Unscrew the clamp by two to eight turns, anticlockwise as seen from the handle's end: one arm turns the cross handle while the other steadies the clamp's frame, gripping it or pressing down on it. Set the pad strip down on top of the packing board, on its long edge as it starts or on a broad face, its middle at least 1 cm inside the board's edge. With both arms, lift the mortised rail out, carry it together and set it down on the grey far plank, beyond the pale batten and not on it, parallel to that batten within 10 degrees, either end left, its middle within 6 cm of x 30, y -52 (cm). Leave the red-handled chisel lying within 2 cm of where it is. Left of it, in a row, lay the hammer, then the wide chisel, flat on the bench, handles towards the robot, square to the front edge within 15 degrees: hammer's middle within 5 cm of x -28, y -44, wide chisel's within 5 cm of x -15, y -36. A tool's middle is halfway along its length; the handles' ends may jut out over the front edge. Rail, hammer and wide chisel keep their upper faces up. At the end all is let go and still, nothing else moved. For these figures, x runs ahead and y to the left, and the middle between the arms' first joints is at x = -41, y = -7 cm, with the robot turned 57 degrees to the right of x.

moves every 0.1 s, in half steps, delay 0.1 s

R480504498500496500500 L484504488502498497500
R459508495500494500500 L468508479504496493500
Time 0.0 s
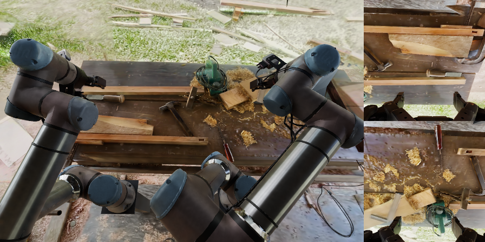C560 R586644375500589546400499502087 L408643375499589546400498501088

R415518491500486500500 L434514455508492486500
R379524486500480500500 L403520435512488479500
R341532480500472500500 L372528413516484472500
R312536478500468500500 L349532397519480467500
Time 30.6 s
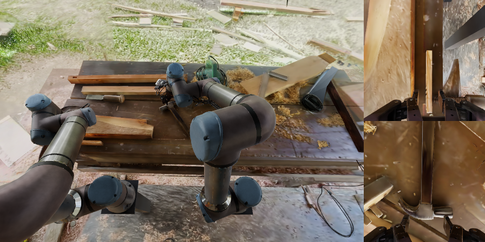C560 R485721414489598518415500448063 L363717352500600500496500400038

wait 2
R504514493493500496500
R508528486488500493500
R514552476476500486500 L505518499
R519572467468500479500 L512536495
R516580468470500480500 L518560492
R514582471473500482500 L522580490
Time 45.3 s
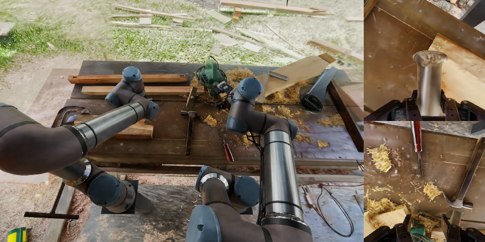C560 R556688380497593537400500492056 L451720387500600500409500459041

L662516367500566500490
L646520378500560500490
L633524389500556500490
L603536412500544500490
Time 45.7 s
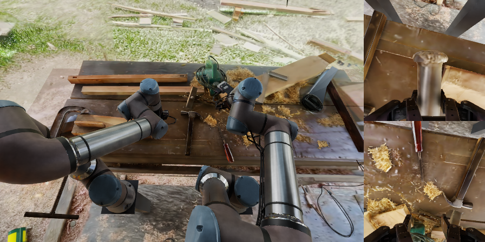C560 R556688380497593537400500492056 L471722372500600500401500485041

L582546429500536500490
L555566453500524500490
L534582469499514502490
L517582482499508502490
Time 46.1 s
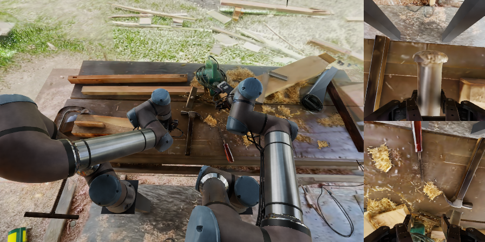C560 R556688380497593537400500491056 L480727364500600500400500499041

L508576491
L501562494
L499552497
L499536497500500500526
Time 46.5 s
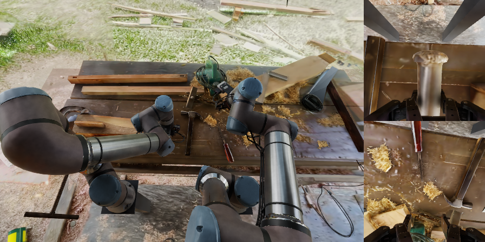C560 R556688380497593537400500492056 L481735363500600500400500500041

L498524499500500500526
L498514499500500500526
L497508498499500502526
L497506498499500502525
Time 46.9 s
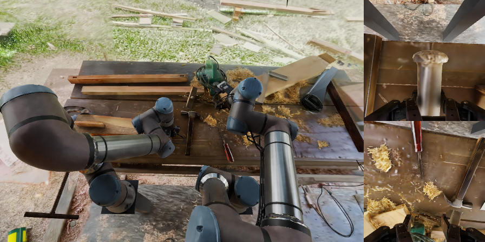C560 R556688380497593537400500492056 L482738363500600500400500500056

L497506498499500502511
L497506498
L498504499
hold
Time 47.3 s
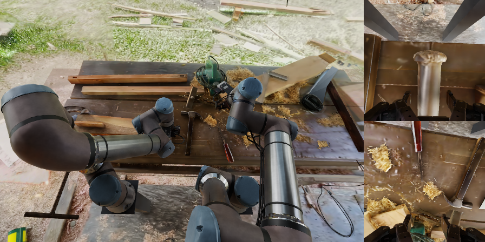C560 R556688380497593537400500492056 L481738363500600500400500500067

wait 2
L500480500
L500460500
L502420501
L504382505
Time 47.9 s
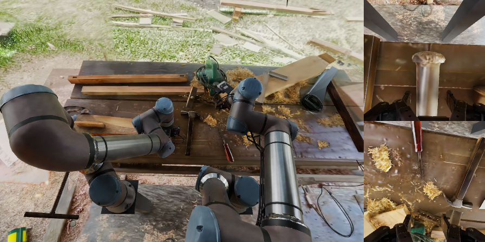C560 R556688380497593537400500492056 L481736363499600499400499500067

L502354508513500498500
L502336513523500500500
L500344516532500497500
L502354517536500498500
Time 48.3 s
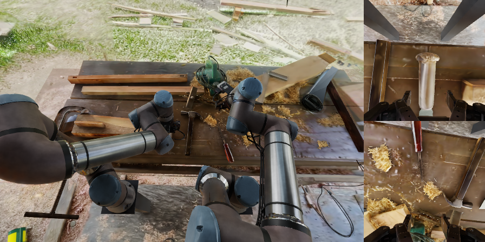C560 R556688380497593537400500492056 L481719364499600505400499500067

L500384516532500497500
L501408514526500499500
L501438510519500499500
L501460505512500500500
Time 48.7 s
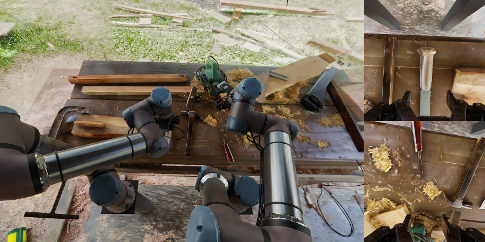C560 R556688380497593537400500492056 L481706365500598518400499500067

L502478504507500500500
L503486502
L503492502
L502494501
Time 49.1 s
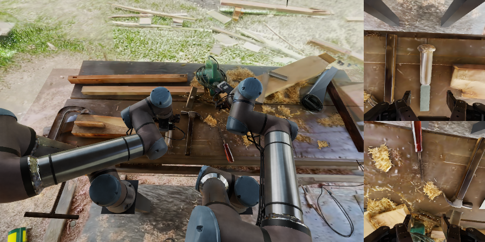C560 R556688380497593537400500492056 L481704366499598520400499500067

L502494501
hold
hold
hold
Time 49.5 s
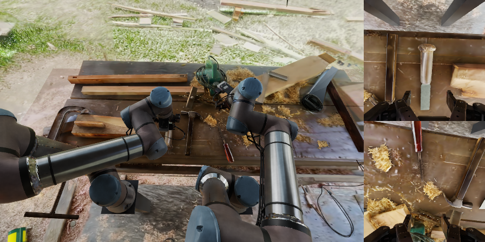C560 R556688380497593537400500492056 L481703366500598521400500500067

hold
hold
hold
hold
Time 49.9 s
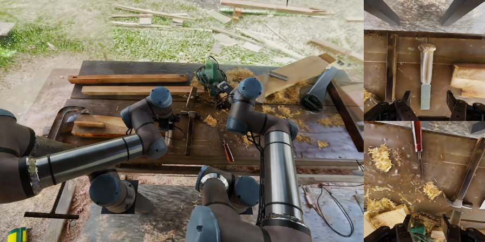C560 R556688380497593537400500492056 L481703366500598521400500500067

hold
hold
hold
hold
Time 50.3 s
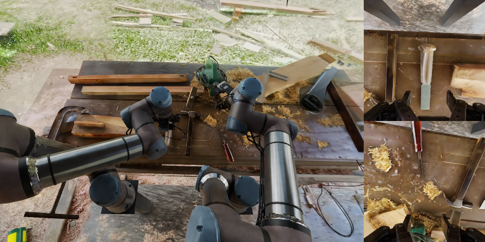C560 R556688380497593537400500492056 L481703366500598521400500500067

hold
hold
hold
hold
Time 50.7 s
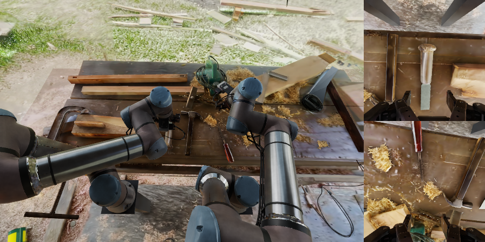C560 R556688380497593537400500492056 L481703366500598521400500500067

done
